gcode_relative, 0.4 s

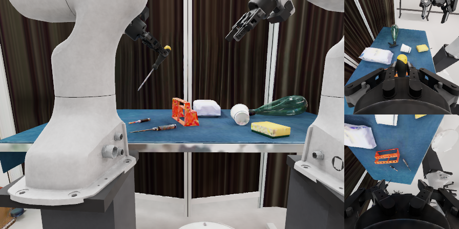R 350 -87 308, 2 66 -75, -99 -12 -12, 85. L 445 155 275, 13 -76 -64, -98 -19 4, 26. Camera -413 44 190, 98 9 -18, 9 -100 0

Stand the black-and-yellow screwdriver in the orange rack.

T2 G91 G1 X25.1 Y-26.9 Z11.1 A-17.7 B-2.4 C-2.8 S0.1
